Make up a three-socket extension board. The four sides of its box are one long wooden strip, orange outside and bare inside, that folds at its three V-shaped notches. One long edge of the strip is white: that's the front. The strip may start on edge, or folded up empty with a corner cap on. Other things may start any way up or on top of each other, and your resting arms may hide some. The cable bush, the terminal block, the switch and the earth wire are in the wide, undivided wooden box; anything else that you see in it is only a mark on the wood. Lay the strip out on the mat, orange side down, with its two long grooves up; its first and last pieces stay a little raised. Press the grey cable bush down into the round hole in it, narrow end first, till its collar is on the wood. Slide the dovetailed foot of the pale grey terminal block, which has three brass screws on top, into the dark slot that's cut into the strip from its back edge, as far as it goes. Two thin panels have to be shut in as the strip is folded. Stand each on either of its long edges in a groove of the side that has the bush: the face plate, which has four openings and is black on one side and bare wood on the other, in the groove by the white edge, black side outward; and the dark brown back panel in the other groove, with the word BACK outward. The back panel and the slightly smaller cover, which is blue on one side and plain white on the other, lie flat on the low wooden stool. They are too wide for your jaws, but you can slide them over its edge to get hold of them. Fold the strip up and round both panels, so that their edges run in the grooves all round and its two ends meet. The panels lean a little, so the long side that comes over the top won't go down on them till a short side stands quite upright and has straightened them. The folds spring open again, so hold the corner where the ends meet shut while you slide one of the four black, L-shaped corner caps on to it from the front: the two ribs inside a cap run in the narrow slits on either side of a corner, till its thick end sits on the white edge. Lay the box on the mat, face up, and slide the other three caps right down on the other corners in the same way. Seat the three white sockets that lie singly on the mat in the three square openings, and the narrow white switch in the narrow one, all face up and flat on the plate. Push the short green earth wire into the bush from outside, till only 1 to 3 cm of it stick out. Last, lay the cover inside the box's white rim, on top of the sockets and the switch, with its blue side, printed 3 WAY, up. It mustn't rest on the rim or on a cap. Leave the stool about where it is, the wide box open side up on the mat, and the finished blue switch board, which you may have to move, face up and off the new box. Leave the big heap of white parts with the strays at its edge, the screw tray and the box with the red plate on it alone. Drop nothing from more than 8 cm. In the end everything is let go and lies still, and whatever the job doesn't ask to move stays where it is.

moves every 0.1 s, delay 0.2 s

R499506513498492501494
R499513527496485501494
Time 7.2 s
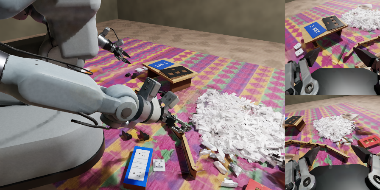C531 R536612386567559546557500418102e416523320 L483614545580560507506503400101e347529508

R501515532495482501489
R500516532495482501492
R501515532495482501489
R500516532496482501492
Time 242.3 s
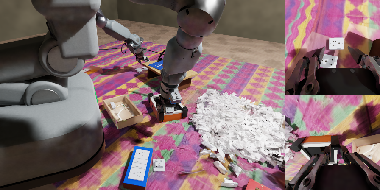C531 R525652455491592538403500476028e533515366 L506655630529581551586501449073e420542554

R501501500500500501514
R501501500500500501513
R501501500499500500511
hold
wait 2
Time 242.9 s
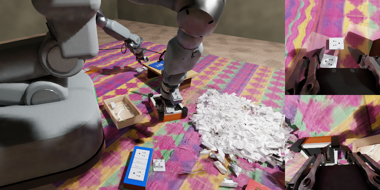C531 R525652455490592537403500476040e533515367 L506655630529581551586501449073e420542554

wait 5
L503505503
L506510506501500499500
L506510507
L501506506
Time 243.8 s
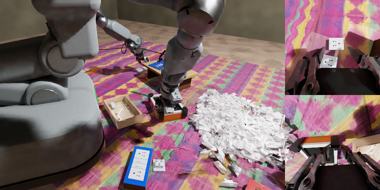C531 R525652455490592537403499476040e533515367 L508657631530581551586500449073e422543553

L501503506
L502504505
L503505504
L502505506
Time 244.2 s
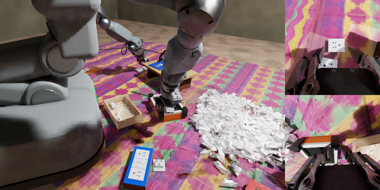C531 R525652455490592537403499476040e533515367 L508659633530581551586500449073e426544552

L502505506
L502504505
L501502503501500500460
L500500502501500500460
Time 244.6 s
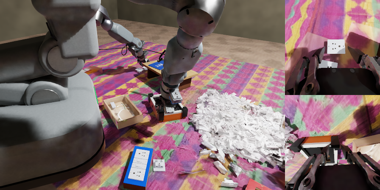C531 R525652455490592537403499476040e533515367 L510662634530581551586500449073e431545550

L501499501500500500460
L501499500500500500460
L501499500500500499460
L501500500500500499460
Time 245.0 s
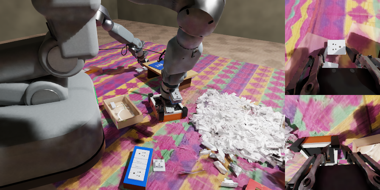C531 R525652455490592537403499476040e533515367 L509662635530580552586501449057e432545550

hold
hold
hold
hold
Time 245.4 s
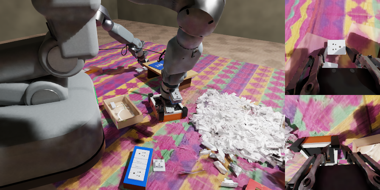C531 R525652455490592537403499476040e533514367 L510662635530580552586500449057e429544551

R500495498 L500485499500501500490
R501490496 L500470498500502500490
R501490496 L504467497500503499490
R500490491500504500500 L508469488499508499490
R499488485499507501500 L507469483498511499490
R499486483499508501500 L505465485499512499490
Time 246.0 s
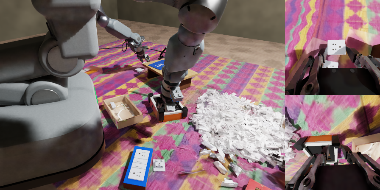C531 R525648453491593537403499478040e533512363 L510650634533580550583500445057e420539556

R500489492500505501500 L506476487499509499490
R498495491499507501500 L506478483498510499490
R499499486498511501500 L505475479498512499490
R496501482498513502500 L504469481499513499490e477477509
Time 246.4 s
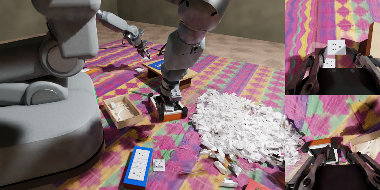C531 R525645447493593536401498487040e531510357 L511640630539581544576498435057e411532561

R494502481498513503500 L506475471498514499490
R495502482498513502500 L507480467499515499490
R497502484498512502500 L506485468499514499490
R495502485498512502500 L505491466498513500490
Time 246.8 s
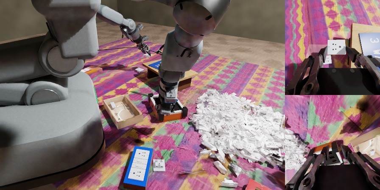C531 R525645440497594534400495506040e528511351 L513629621548581535563496423057e403524564

R497502484497512502500 L505495463499513500490
R495502483497512502500e495499491 L505497460499514500490
R498501490499507501500e499497496 L502499474499509500490
R497501489499507501500 L503500476499508499490
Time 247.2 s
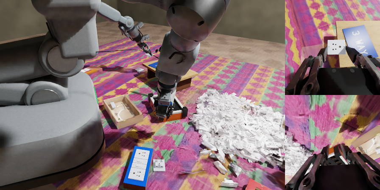C531 R524646433501595530404492526040e525512345 L515625606555581522545494411057e399517566

R499501486498510501500 L505500469499511499490
R497502484498512502500 L505502461498512500490
R496501489499508501500 L503501473499508500490
R498501489499508501500 L503501473499509500490
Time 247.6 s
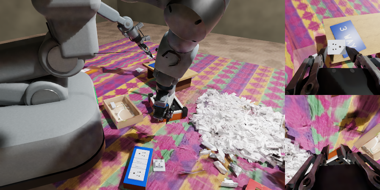C531 R523646428502596527408491539040e523511342 L517624594558580513532491406057e398515567

R497502487498510502500e497498495 L504501467499511499490
R498502483497511501500e496498494 L506500462499512499490
R498501488498508501500 L503500473499509500490
R498501488499508501505 L504500473499509500490
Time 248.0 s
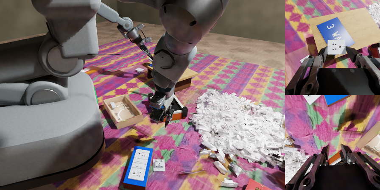C531 R523647422504597524415491551040e521511339 L519625582560580503519490402057e398515567

R498502486498510501505 L505500468499511499490
R497503483497512502500 L506500461498512499490
R497501490499508501500 L504501472499508500490
R498501489499508501500 L504500472499508500490
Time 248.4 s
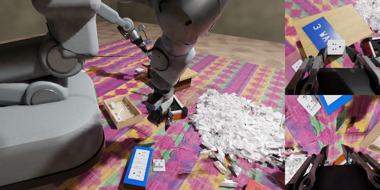C531 R522647418505598521422491561044e519511337 L520625572561579495506489401057e399515567

R497502485498511502500 L505500466499511499490
R497502483497512502500 L506500460498513499490
R498501488498508501500 L504500472499509499490
R498501489499507501500 L504500474499508499490e502509497
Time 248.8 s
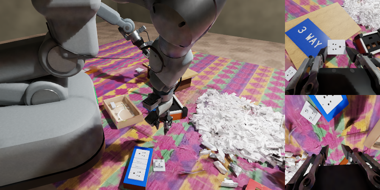C531 R521648412505598517433491574044e517511334 L523625557560578483490487401057e400517567

R498502485498510501500 L505500467499511500490e504511496
R497502482497512501500 L506500461498512500490
R497501488498508501500 L505499474499508499490
R497501488498508501500 L504500474499508499490
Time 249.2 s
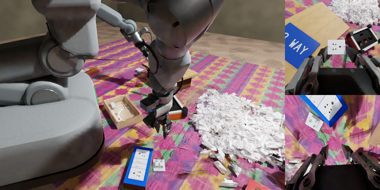C531 R521648406506599514444492582044e515511331 L525625545557578474476486404057e402520566

R498502485498511502500 L504500467499511499490
R497503482498512502500 L506499461498512499490
R499502487498508501500 L504500473499508499490
R498502487498508501500 L504500474499508500490
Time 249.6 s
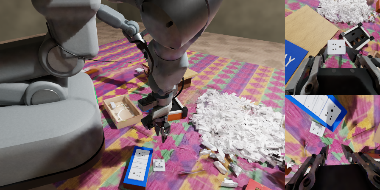C531 R520649402505599512454492589044e513511329 L526625535555577466465485408057e405523565

R499501485498511501500 L504500467499511500490
R498502481497512501500 L507499462499512499490
R498502487498508501500 L504500474499508499490
R497502487498508501500 L504500474499509500490
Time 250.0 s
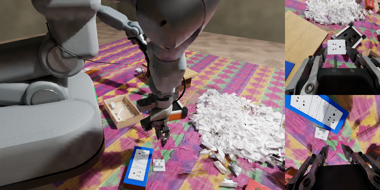C531 R520649396505600508470494595044e511510327 L528624521549576457450484415057e410527564

R498502484497510502500 L504501469499511500490
R498502481497511502500 L506500463498512499490
R500501487498508501500e491502493 L503501476499508499490
R498503485498509501500e491503494 L504500476500508499490
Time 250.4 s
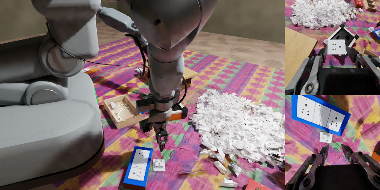C531 R519650392503600505481496598044e509510325 L529624510544574450440483422057e415530562

R497505484498511501500 L504501469500511499490
R498506480497512502500 L506500461498512499490
R499504486497508501500 L504500476499508500490
R501507491498504500500 L504502477500509500490
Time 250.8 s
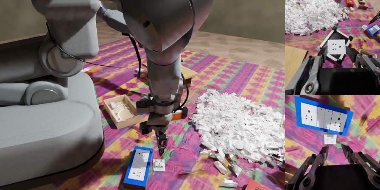C531 R518651386502600502495498600044e507510323 L531624498537573443429483432057e421534560

R498511495 L504505471500511499490
R498514495499502500500 L505505462498513499490
R499509496 L503504479499508500490
R498504497 L504510483500508499490
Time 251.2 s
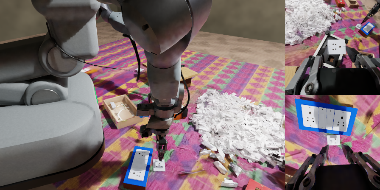C531 R518655383502600500502500600044e506511324 L533626483527572436418482446057e431538557

R499501498 L503517477499512499490
R498501499 L503517471498513500490
R498501499 L504525482500511500490
R499501499 L503529490500510499490
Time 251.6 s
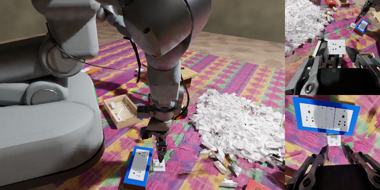C531 R518655383501600500502500600044e507512324 L534630473518570431410482459057e441542551

L500529492500509500490e520512479
L500524496500507501490e516510481
L502515496500504500490
L502513500
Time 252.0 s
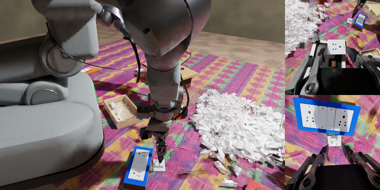C531 R518656383501600500502500600044e507512324 L534639469510569428406483471057e449545544

L500512499500502500490
L499511498
L500510500
L500509500501502500490
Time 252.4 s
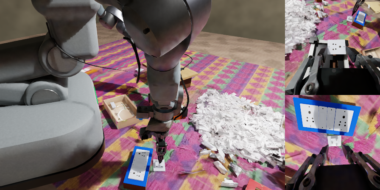C531 R518656383501600500502500600044e507512324 L535644467507569428405483474057e453547540

L499508499
L500508499
L499507500500501500490
L499504500
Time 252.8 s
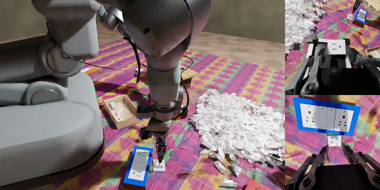C531 R518656383501600500502500600044e507512324 L535648467506569428404483476057e455548538

L499502500
hold
hold
hold
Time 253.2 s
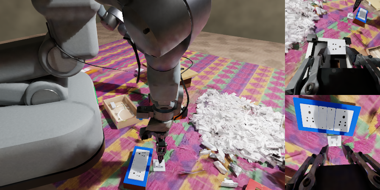C531 R518656383501600500502500600044e507512324 L535649467506569428404483476057e456548537

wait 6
L500503501
L499506501
L499509502501501501490
L499509502
L500505501
L500503502
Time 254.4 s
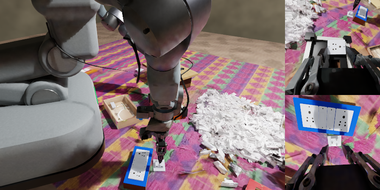C531 R518656383501600500502500600044e507512324 L535651467505569428404483478057e456549535

L500502502
L499501502
L499500503
L499500504
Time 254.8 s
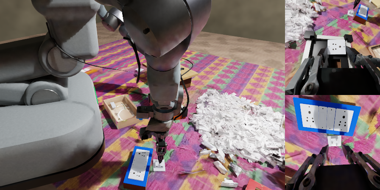C531 R518656383501600500502500600044e507512324 L535652468505570428404483477057e457549535

L501500503
L502500501
L503500500
L503500500
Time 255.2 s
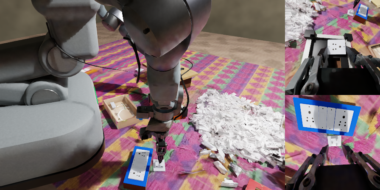C531 R518656383501600500502500600044e507512324 L535652469504570428404483477057e457549535

L502502500501500499490
L501503500503500498490
L500504499504500497490
L499504499503500498490
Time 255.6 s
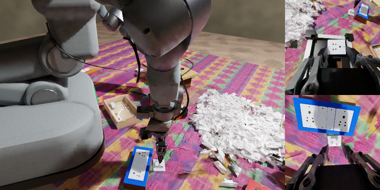C531 R518656383501600500502500600044e507512324 L536653469505570429404484478057e458549534

L499505499506499496490
L499506499510499494490
L497505496511500494490
L497504496510501494490
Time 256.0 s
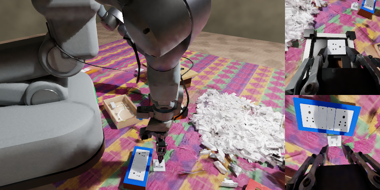C531 R518656383501600500502500600044e507512324 L536655469510577437403493476057e455549537

L497503496505501496490
L497503496
L498503499
L498503500
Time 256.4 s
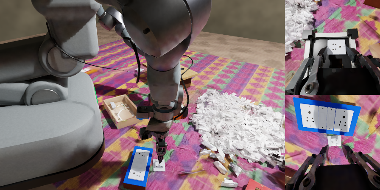C531 R518656383501600500502500600044e507512324 L536656468514582444403501476057e452548539

L498503500
L498503500
L498503500
L498503500
L498503500
L498503500
L498503500
L498503500
L498503500
L498503500
L498503500
L499502500500499501514
L499501499500499501509
L499501499501500500507
L499501500
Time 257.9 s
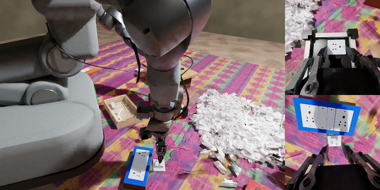C531 R518656383501600500502500600044e507512324 L536656468514582444403500476065e452549539

hold
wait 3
R499507499
R499512499
R499513498500501501500
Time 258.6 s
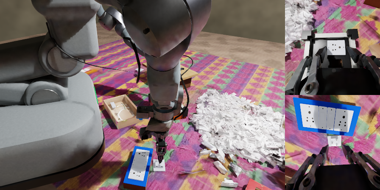C531 R518656383501600500502500600044e507513324 L536656467514582444403501476065e452549539

R500508498
R501507498
R500507500
R500508500
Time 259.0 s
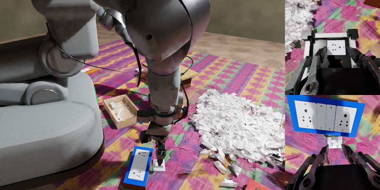C531 R518660382501600500503500600044e507515326 L536656467514582444403501476065e452549539

R500508499
R500508498
R500506498
R500503499500500500460
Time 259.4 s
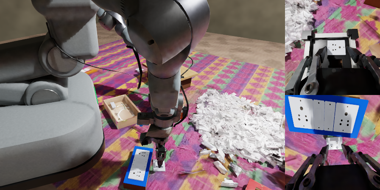C531 R518664383500600500503500600044e508517327 L536656467514582444403501476065e452549539

R500501499500500500460
R499500499500499500468
R499500499500499500470
R499500499500500500470
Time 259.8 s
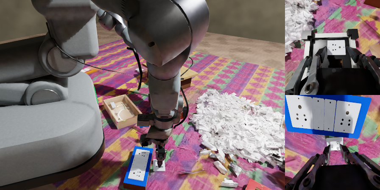C531 R518664383500600500503500600031e508517328 L536656468514582444403501476065e452549539

R500500499500500500470
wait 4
R500485500 L499496503
R500470501 L498492506
R502469505 L499490504
R502468522507499499490 L498479504495498502500
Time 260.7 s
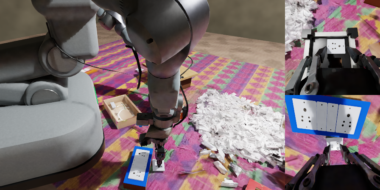C531 R517659381500600499503501600031e507514325 L534656470514583445403500476065e451548541

R501464532512499498490 L496468508491495504500
R502468536516499498490 L496471510489492505500
R501474537517498498490 L493476503488492506500
R502484523511499499490 L494485498491495504500
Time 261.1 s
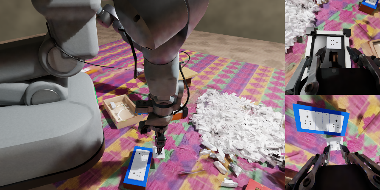C531 R517648389501599511502489599031e504508320 L532649474513579440405493471065e447546545

R501484524512499499490 L496485500491494504500
R502481531516498498490 L494481499487492506500
R501486521511499499490 L497487502491494504500
R500487521511499499490e491499494 L497487502491494504500
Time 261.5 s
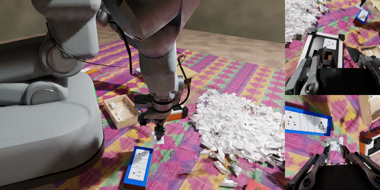C531 R517639402503594534499466594031e500503316 L528641474513569429410478462065e441545547

R501482529516498498490e490499494 L494481499487492506500
R500487520511499499490 L496488502492494504500
R500488519511500499490 L496488502492494504500
R501483529516499499490 L495480499487492506500
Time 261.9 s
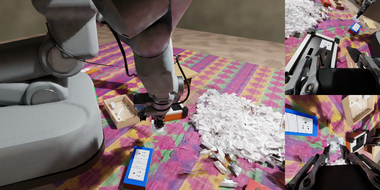C531 R516634410503588548497452588031e497502314 L525638475515561422415467458065e437546549

R501488519510499499490 L496488502492494504500
R502488519510499499490 L496489503492494504500
R501482529516498499490 L495481500487492506500
R502489520511499499490 L496487502492494504500e488505497
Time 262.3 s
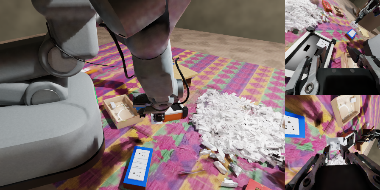C531 R516629419503578562495438578031e496503314 L522633476518552417422456456065e432546549

R502490518510500498490 L496488503492494504500e487505497
R501483528516499498490 L496480500487492506500
R500488521511499499490 L496487502491494504500
R503489519510499499490 L495488503492494504505
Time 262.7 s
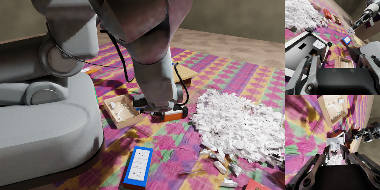C531 R516623428504564577492424564031e497505315 L519627477522542412431443456065e426547549

R502482527515498498490 L495481502488492506505
R501488521511499499490 L496487501492495504500
R501490519511499499490e500516506 L496487501491494504500
R502483527516499498490e501521509 L496480501487491506500
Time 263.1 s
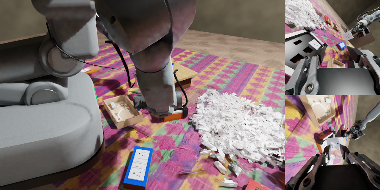C531 R515616439502548588490413548031e499510318 L515623479528532409442430458070e420547549

R502488521511500499490 L494488502492494504500
R502489519510499499490 L495486501492495504500
R503483526515499498490 L496479502488492505500
R502488521511499499490 L495487502491494504500
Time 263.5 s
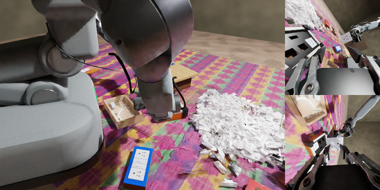C531 R515611446502533594488406533031e500516321 L513619479534523409451421462070e415547549

R501490519511499499490 L494488501491494504500
R502483526515499498490 L496480502488492505500
R500488522511499499490 L495487502492494504500
R502489519511499499490 L496487501492494504500
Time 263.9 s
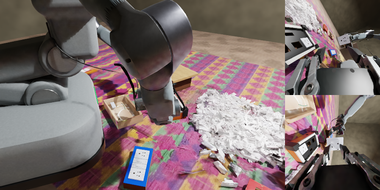C531 R515605456500514599486402514031e501523326 L510613480542513410461413470070e409546549

R503485524515499498490 L496481503488492505500
R501488522511499499490 L495487502492494504500
R503497507503500499490 L495486500491494505500
R504500500e496503498 L497479501487491506500
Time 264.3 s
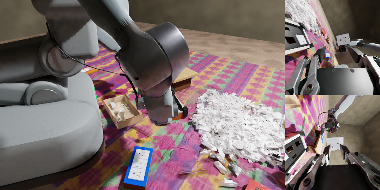C531 R514599466498494600485401494031e503532333 L506608482550505413473406479070e401545549

R502499501e496503498 L498483495488492506500
R502499501 L502485491491494505500
R502499501 L505488493495496501500
R502499501 L506492493
